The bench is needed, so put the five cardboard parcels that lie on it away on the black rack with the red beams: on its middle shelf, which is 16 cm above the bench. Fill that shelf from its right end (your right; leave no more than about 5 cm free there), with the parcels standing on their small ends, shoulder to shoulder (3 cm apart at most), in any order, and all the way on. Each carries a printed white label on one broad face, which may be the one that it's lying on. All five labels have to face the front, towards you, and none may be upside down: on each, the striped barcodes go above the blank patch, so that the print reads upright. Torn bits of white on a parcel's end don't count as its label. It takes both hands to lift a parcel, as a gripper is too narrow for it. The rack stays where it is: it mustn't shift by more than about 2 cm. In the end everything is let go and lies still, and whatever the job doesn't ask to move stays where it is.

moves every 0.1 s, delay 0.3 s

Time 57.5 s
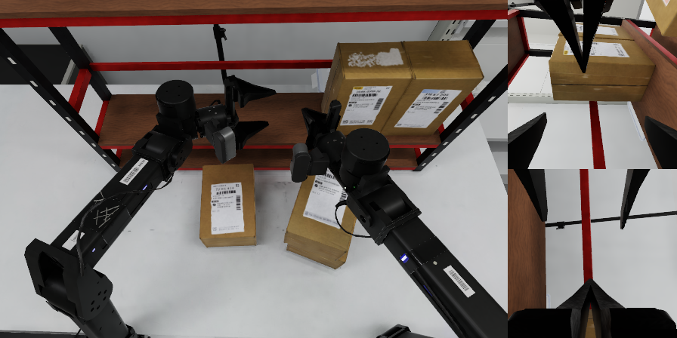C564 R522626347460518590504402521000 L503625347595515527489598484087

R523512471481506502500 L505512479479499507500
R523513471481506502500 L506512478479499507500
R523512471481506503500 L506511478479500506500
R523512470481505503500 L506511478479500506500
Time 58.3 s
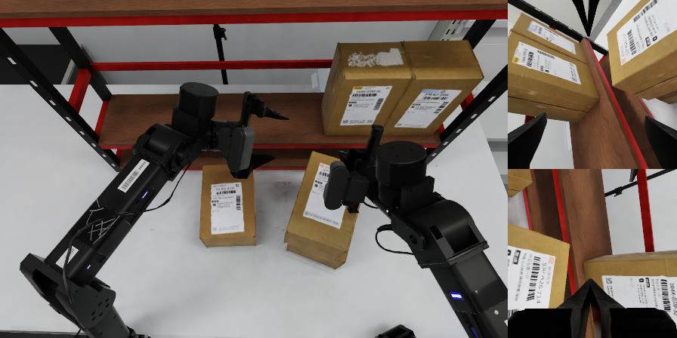C564 R540637327474558577515423562000 L508632334589542515474575439087

R517514470482504503500 L505513479480500506500
R513512474484503504500 L504511481482500505500
R510509478487502503500 L504508484485500504500
R504504485493500503500 L503504489491500502500
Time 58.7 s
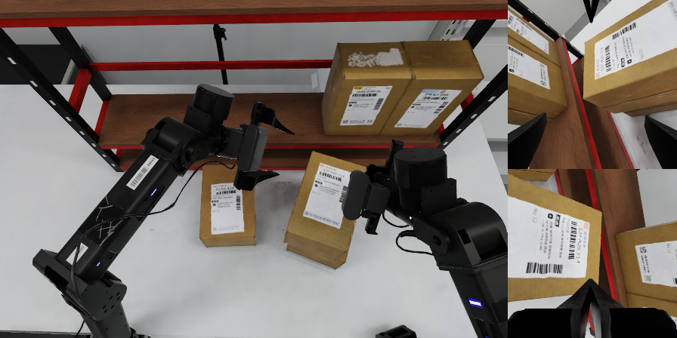C564 R549643316479574564523440577000 L510637327585553504469555423087

R502503488495500502500 L503502490492501501500
R502503488495500503500 L503502491493501501500
R503505488494500502500 L503503490492501501500
R502504489494500502500 L503502490493501501500
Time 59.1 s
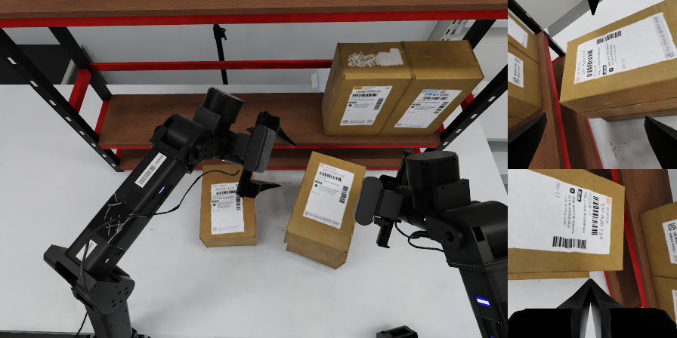C564 R553646310480582554527451583000 L511640323582557497467542415087

R501504490495499502500 L503501491494501500500
R501503490496499503500 L503501491494501500500
R500502490496499502500 L504500492494501500500
R500503490495499502500 L504500492494501500500
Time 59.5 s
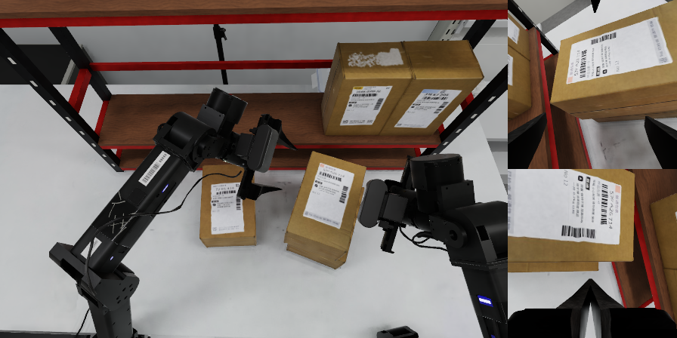C564 R556648307481585550529457585000 L511641322580559493467535412087

R499502492497499502500 L503500493495502500500
R498499495 L502499494497502499500
R497498496 L502499495498502498500
R497499496 L502498495
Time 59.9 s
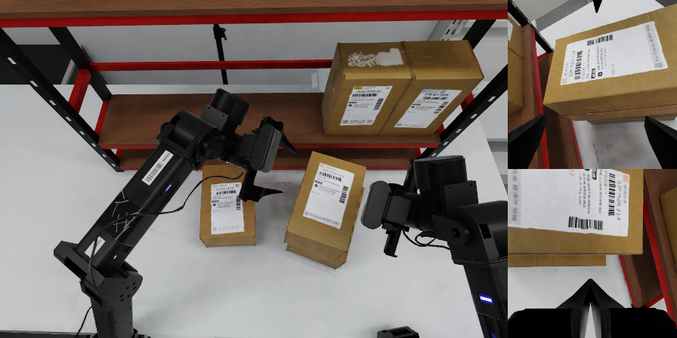C564 R557650305481587545531462587000 L512642320579561491467529410087

R496499496 L502498495
R496499496 L502497496
R498499497 L501498497
R499500498 L501499498
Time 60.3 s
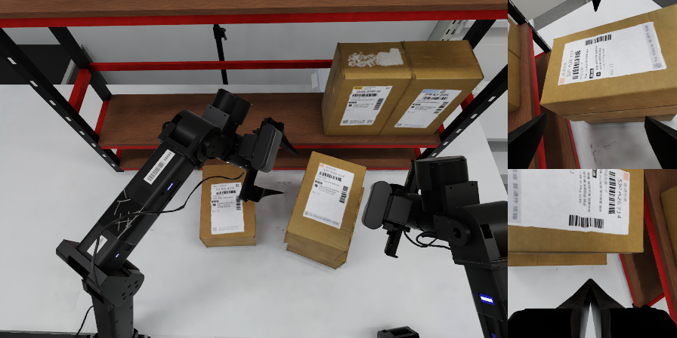C564 R557650304480587545532462587000 L512642320579561489466528410087

hold
hold
hold
hold
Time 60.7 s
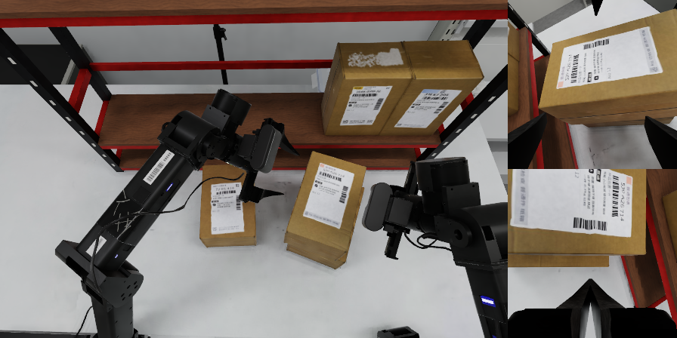C564 R557650303479587545531463587000 L512641319580559488466528410087

R497506501496500501500 L502508499497500502500
R495512502493500502500 L504515499493500503500
R492518504489500504500 L506526499488500505500
R491520504487501505500 L508532499486500505500
R491520504487501505500 L508531498486500505500
R492517503489502505500 L508527497487500505500
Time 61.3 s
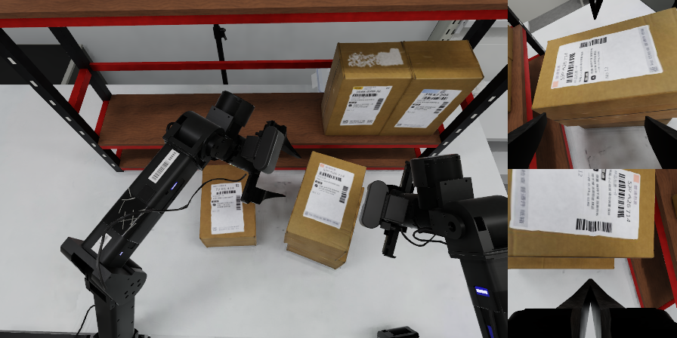C564 R555653304477589539531469590000 L514645319578560485465523409087

R484507505495500507500 L514512491491501501500
R476498507499498509500 L519500486494503497500
R470490509503495512500 L523488480496506492500
R464486510505493516500 L526484476496509489500
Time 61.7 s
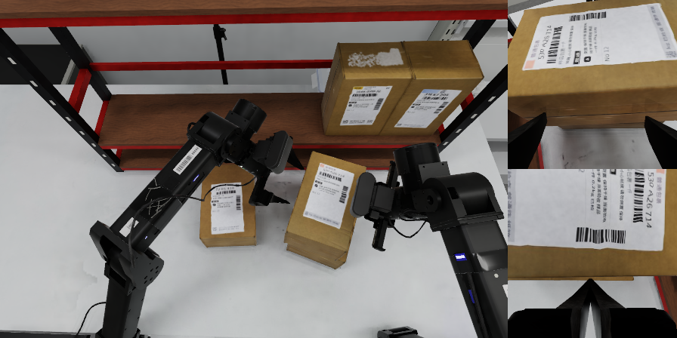C564 R552660304472593526532484593000 L516655319575562475463508407087

R461484510506492518500 L527482474496510488500
R461477511506492519500 L527473474496510487500
R461469511507492519500 L527463473496510485500
R455462510513491518500 L522457472501510484500
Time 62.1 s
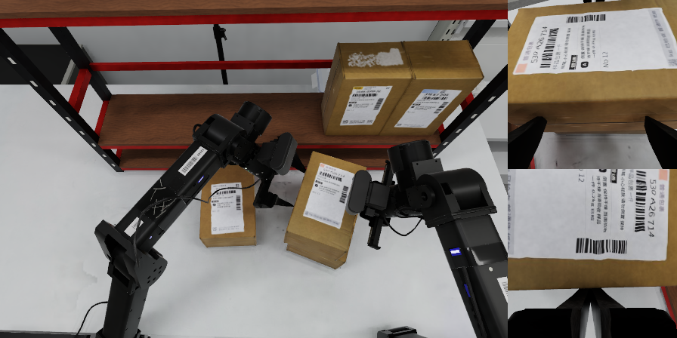C564 R550661305471593523533487593000 L518656317574561473464504407087

R450458510518489518500 L516454472506509484500
R451465511516489519500 L518461473504510484500
R456472512512490520500 L523470475501511485500
R458477511509490520500 L525480475497511486500
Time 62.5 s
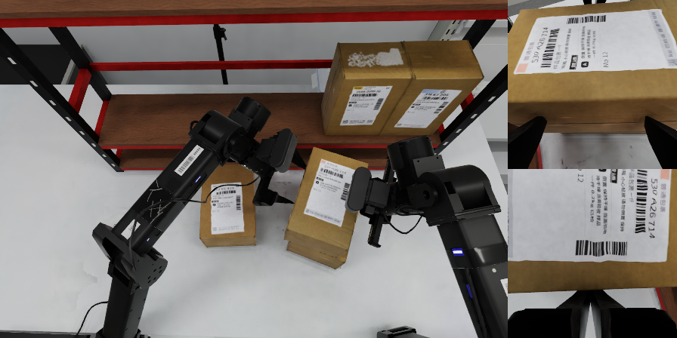C564 R549657305474593527533483593000 L518651317575562477464508407087

R458478511508490520500 L525481475496511486500
R458478511508490520500 L525481475496511486500
R458478510508490520500 L525480475496511487500
R458477510509489521500 L524480474496511487500
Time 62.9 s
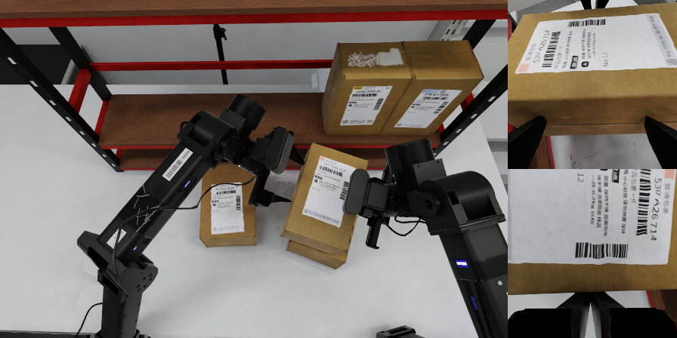C564 R548654306474592531532478592000 L516647317576562481465514407087

R458477510509489521500 L524480474496511487500
R451464513516488519500 L518469476504510485500
R444452515523487517500 L511459478511509484500
R440444518528486517500 L507451482517508483500
R439444520528486518500 L507451484518508483500
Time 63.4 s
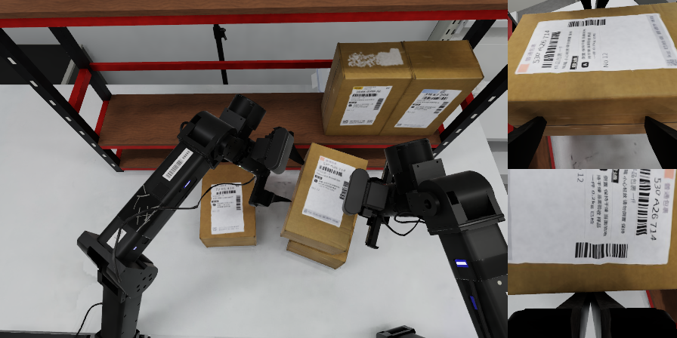C564 R548654306475592531532477592000 L516647317576562481465514407087

R439448520527485517500 L508456486519508484500
R439449519526485517500 L508458487520509484500
R439449519526484516500 L509459489520510484500
R438450518526483516500 L508460490521510484500
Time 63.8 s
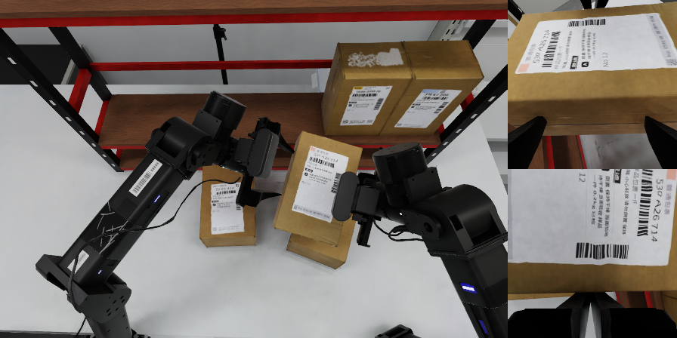C564 R542644310478584550525455586000 L510636318579561498470537412087

R437452518525482515500 L508462491521510485500
R437454518525481515500 L509464493522510485500
R437458518525480514500 L510467495522511486500
R437460518525479514500 L510469496523511487500
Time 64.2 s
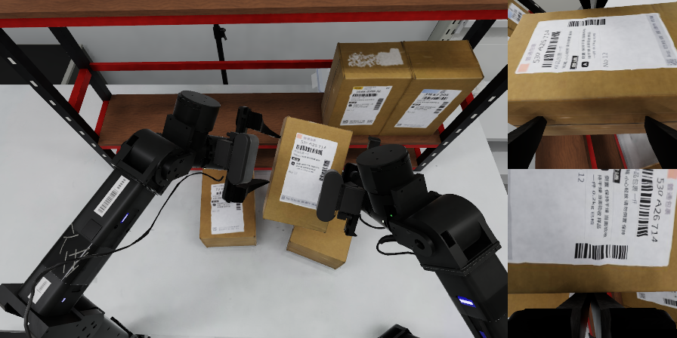C564 R536635316480571568519435574000 L503627321582555517476560424087

R438461519525478513500 L513470498524511487500
R440462519525477512500 L516471500524511487500
R443464522525476510500 L521473504524512488500
R444466523525474509500 L524474506525512489500
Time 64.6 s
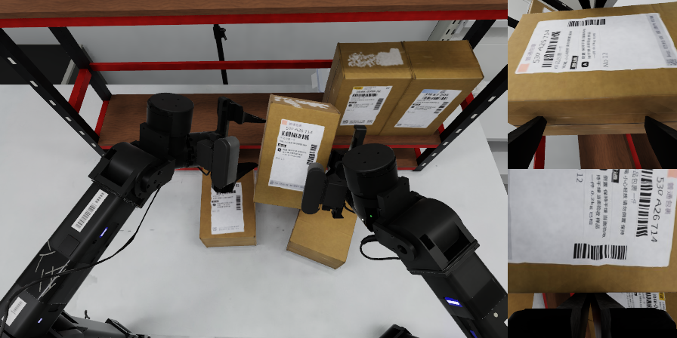C564 R531629324480557580514421559000 L497622326583545531481577438087

R445470524525472508500 L527477508526512489500
R444474524525470507500 L528481509525512490500
R441479523524469506500 L528486509524513491500
R440481517522468505500 L528488505523513492500
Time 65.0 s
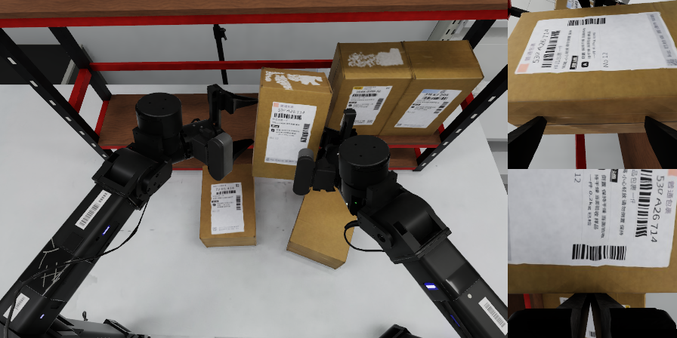C564 R529623338482534592507407536000 L495618337583529547489592463087

R439483509519468504500 L529488498520514493500
R439485502516469504500 L529489492517514494500
R439487497514469504500 L528490487514515495500
R440489493512469503500 L529492484512515496500
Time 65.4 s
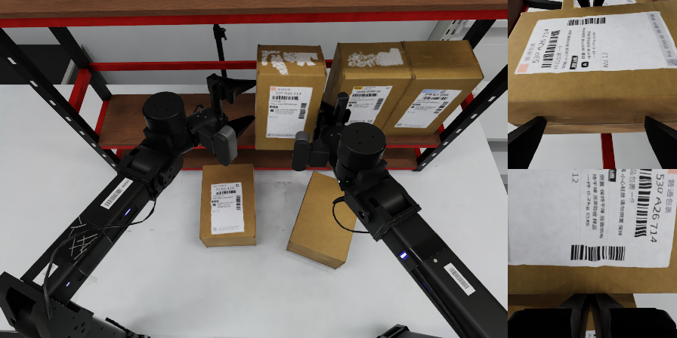C564 R529623353480516597502401517000 L494620350582513556495599485087

R440490490510469503500 L530492482510515497500
R440490488509470503500 L530491480510516498500
R440490487508470503500 L529492479509516498500
R440490486508470502500 L530492479509516498500
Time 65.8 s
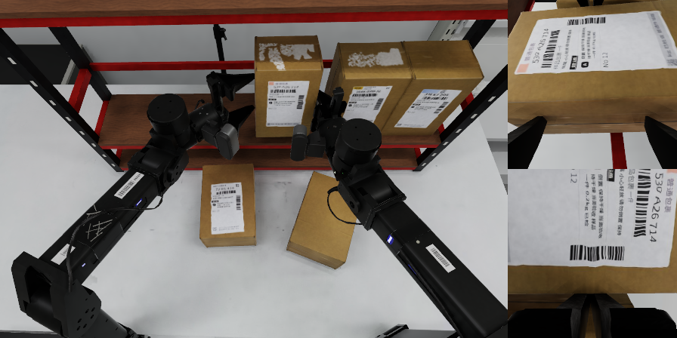C564 R528623359479507597500400507000 L494621356581505559497600495087

R441491486508470502500 L530492479509516498500
R441492486508470501500 L530492478508516498500
R441491483507470502500 L530492476507516498500
R441489481506471502500 L531490473506516499500
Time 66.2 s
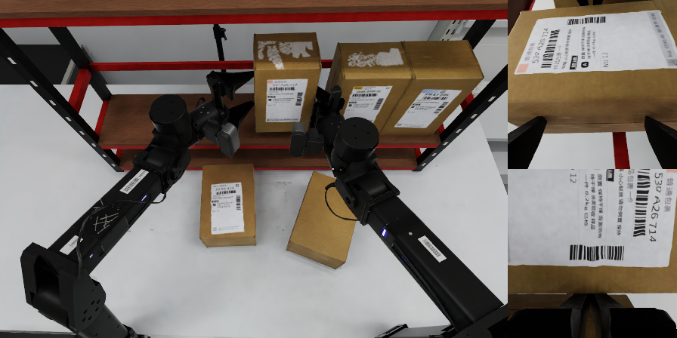C564 R528624363478502598500400502000 L494622359580501560498600501087

R441489480505471502500 L531490472505516499500
R441489479505471502500 L531490472505516499500
R442489479505471502500 L531490472505516499500
R441489479505471501500 L531490472505516499500
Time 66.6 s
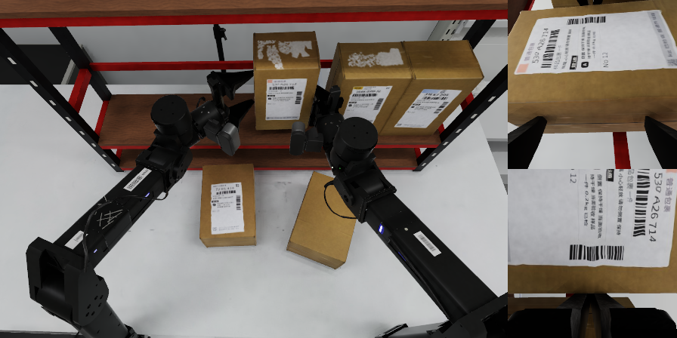C564 R528624364477500597499400500000 L493623360580499560498600504087

R441489479505471501500 L531490472505516499500
R442489479505471502500 L531490472505516499500
R441497479504471502500 L531497473504516499500
R441505479504471502500 L531504473504517499500
R448513483502475501500 L527512479502514499500
R455517487500478500500 L522515483500512500500
R470506492501484501500 L512505489501507499500
R484499497502491501500 L503499496502503499500
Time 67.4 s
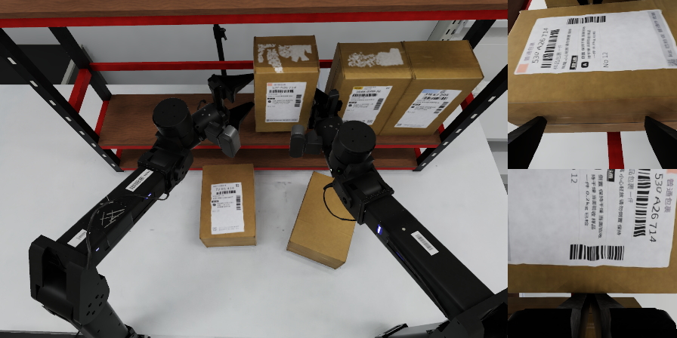C564 R528628364477501597499400501000 L493627360580500560498600503087

R490499499501494501500 L500498499501501500500
R501498498501496501500 L495496505501500500500
R513497496501498501500 L489495513
R515497482 L496496512
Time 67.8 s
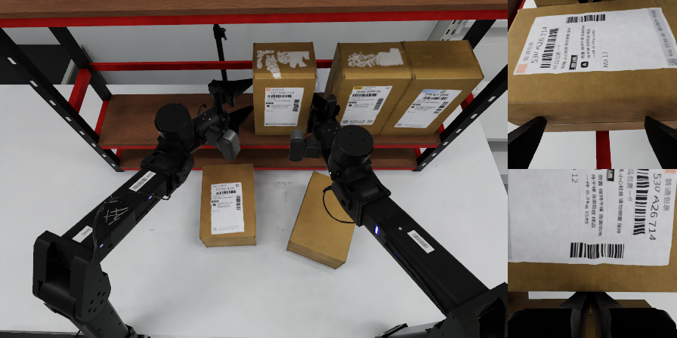C564 R527631364475501597498400501000 L493630361580500560498600503087

R513498470 L505501509499500500500
R508499467 L512502505
R502503479497501501500 L520501506
R498508490493502501500 L529501506499500499500
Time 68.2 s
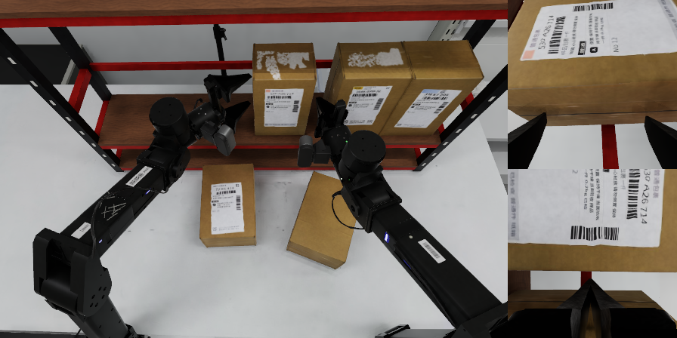C564 R530630361472501596498400500000 L491628362581499559498600505087

R495512495491501502500 L539502500499503500500
R496511496491501502500 L541504496499505500500
R498504497494502502500 L532504496499504500500
R496505495492502502500 L525505492498505500500
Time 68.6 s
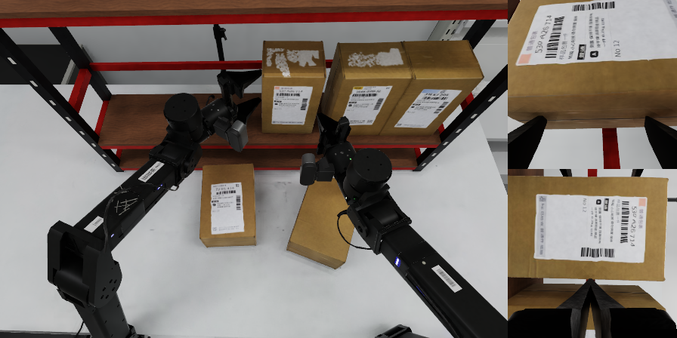C564 R530633351470506595498400505000 L499627365581498558498600505087

R493509494490501503500 L528506483498509501500
R493510493489501503500 L513504490498505500500
R494509494490501502500 L498503500499499500500
R495507495492501502500 L485502508499495500500
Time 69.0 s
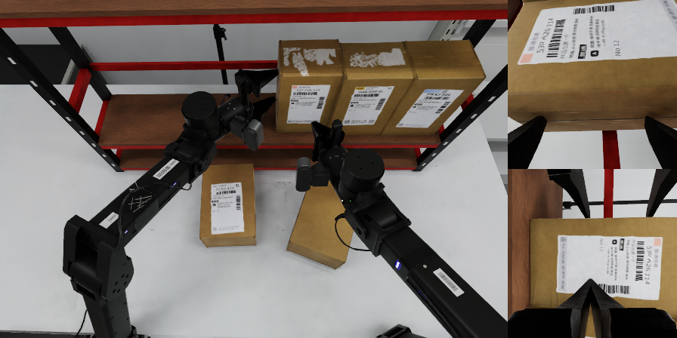C564 R527637348469516594498401517000 L506628365582498558498600505087

R494509494491501502500 L480506503494494500500
R492512493489501503500 L477509496489494501500
R490513492487501503500 L476513487483495501500
R490515492487501502500 L475518482479495501500
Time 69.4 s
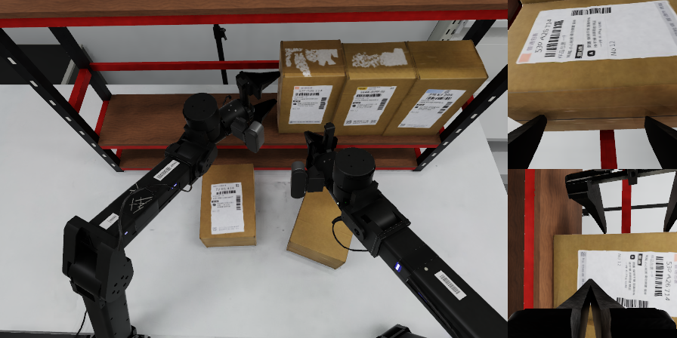C564 R524641345467527591499404528000 L507628364582499557498600505087

R490515492487501502500 L473521481478495501500
R490515492487500502500 L472522481477495501500
R490514492487500502500 L472523481477495501500
R489514492487500502500 L473523479477495501500
